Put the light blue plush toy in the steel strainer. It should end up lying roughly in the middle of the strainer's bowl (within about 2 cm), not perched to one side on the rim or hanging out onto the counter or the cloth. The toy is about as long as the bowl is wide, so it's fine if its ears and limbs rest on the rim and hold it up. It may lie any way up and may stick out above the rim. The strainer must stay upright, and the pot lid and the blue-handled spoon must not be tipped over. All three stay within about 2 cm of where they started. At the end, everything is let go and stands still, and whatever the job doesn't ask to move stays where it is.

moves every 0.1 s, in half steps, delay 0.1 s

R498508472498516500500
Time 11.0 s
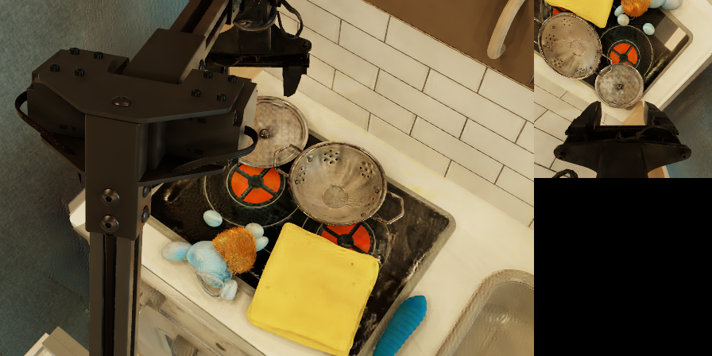C559 R494647365501600506400501502056

R502512445500532502500
R496520412498544502500
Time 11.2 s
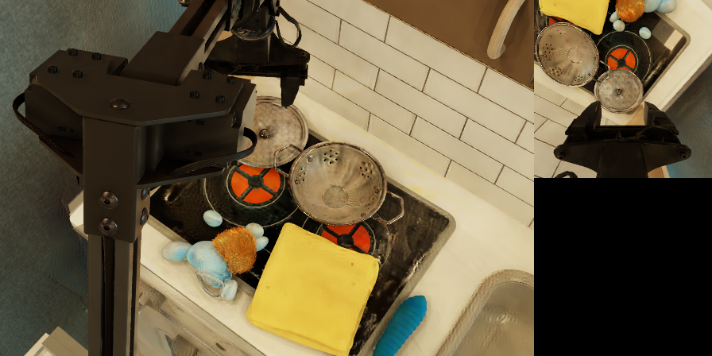C559 R493649362501600504401501510056

R495520393498554502500
R496518395498558502500
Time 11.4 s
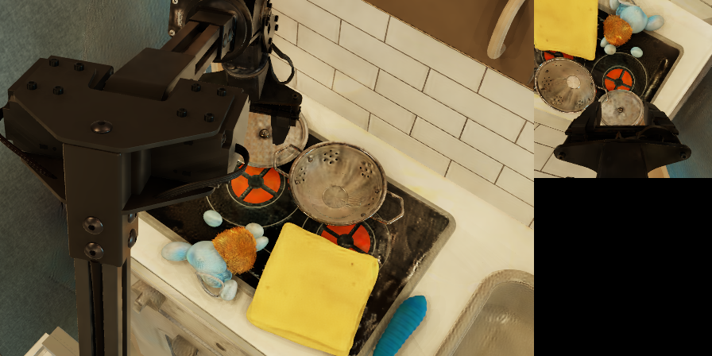C559 R492651355501600503402500522056

R497516405498562502500
R503516427500560502500
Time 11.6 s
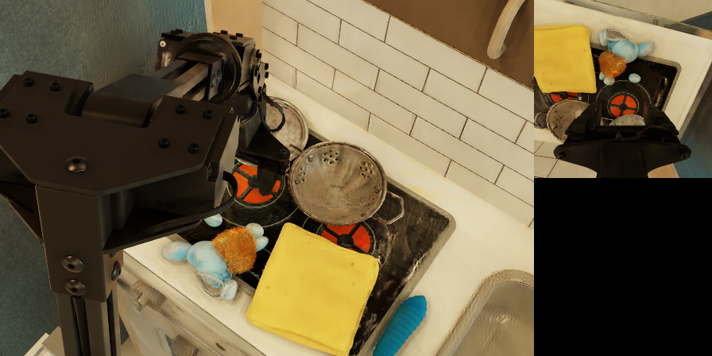C559 R490654342501600501411500546056

R505520441498558502500
R506518463498550502500
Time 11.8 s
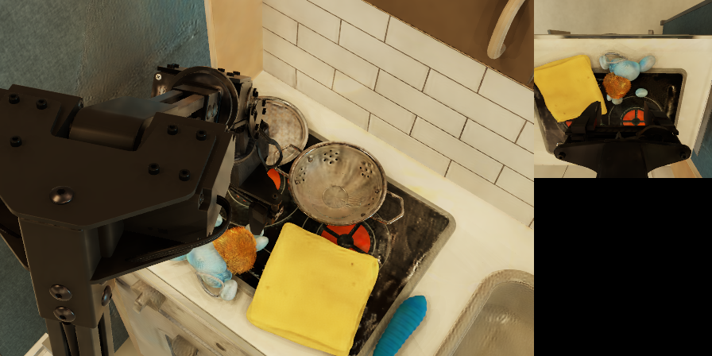C559 R489657335501600500423501564056

R507514479498542502500
R509508491500524502500
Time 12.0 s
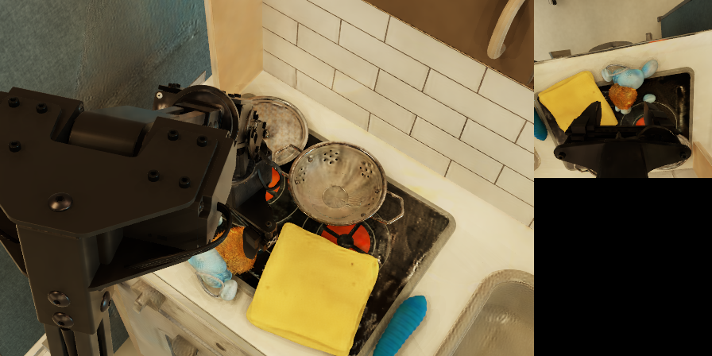C559 R489658332500600498434501575056

R507502495502508502500
R508500499
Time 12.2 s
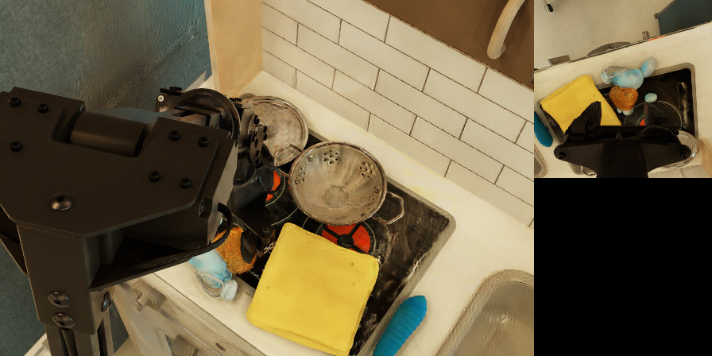C559 R489659331500600499438501578056

R508500497
R508498497
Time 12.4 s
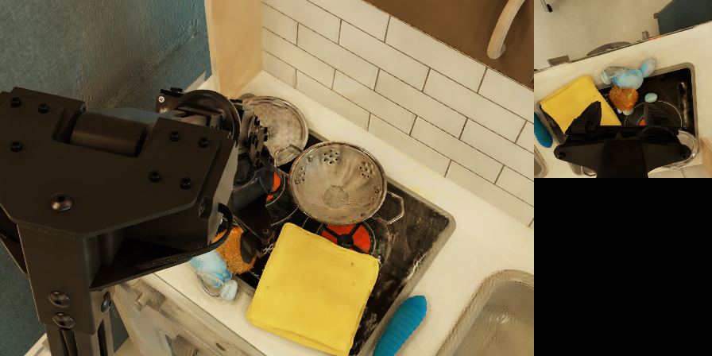C559 R489659331500600499438501579056

R508498499
R506500499
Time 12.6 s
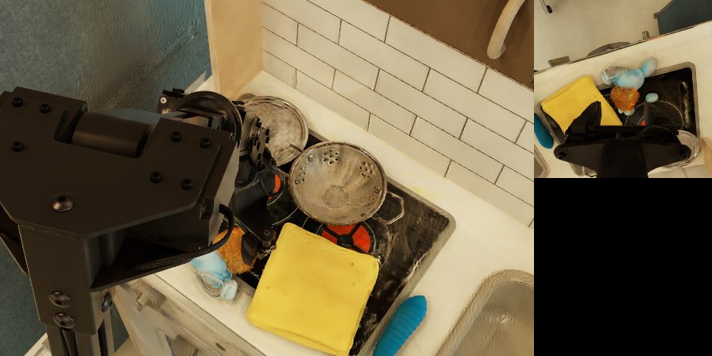C559 R490659331500600499439501579056

hold
hold
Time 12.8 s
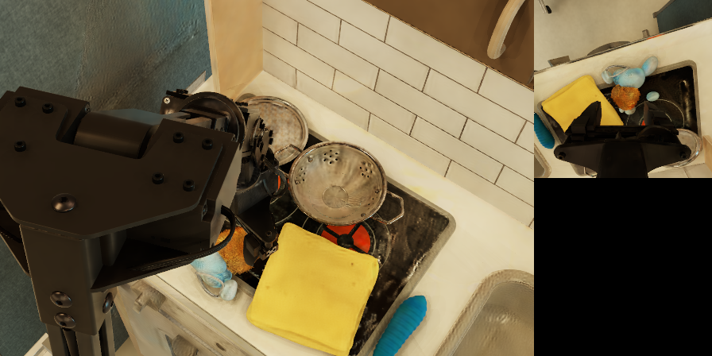C559 R490659331500600499440500580056

hold
R500520500
R500542502
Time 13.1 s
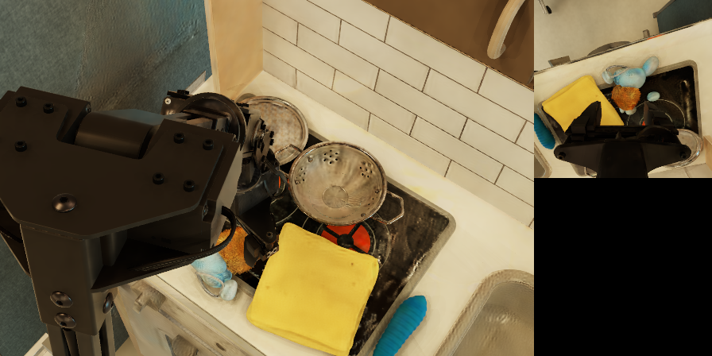C559 R490659331500600500440500580056

R500548498
R499548492
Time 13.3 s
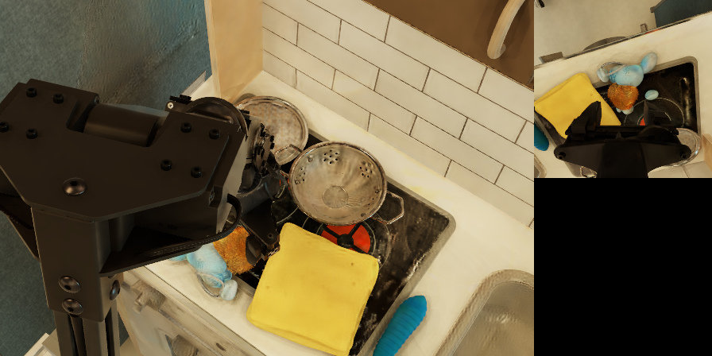C559 R491661332500600503440498580056

R497534496
R499524496
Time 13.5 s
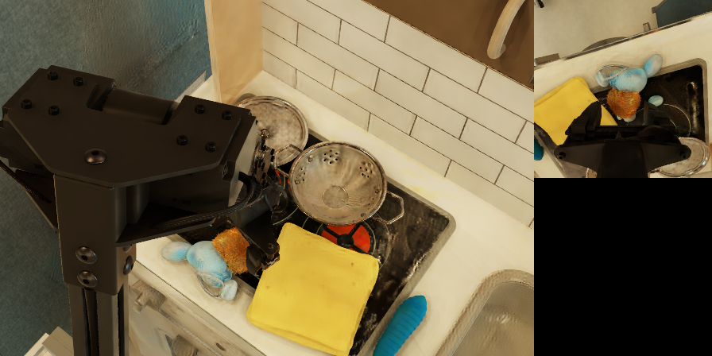C559 R491666332500600502440499580056

R500514498498502500460
R498506498498502500460
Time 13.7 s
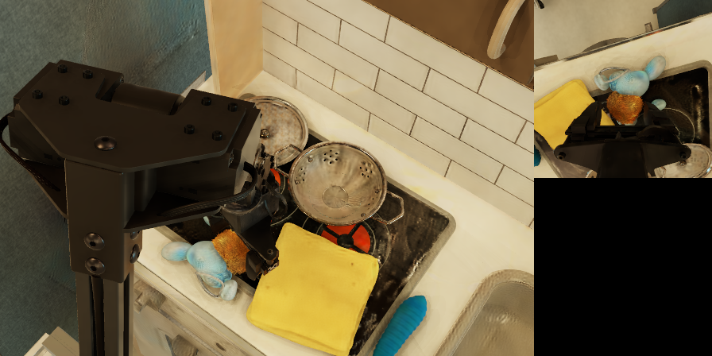C559 R491668332500600501440499580056

R500502498498500500460
R500502500500500500471
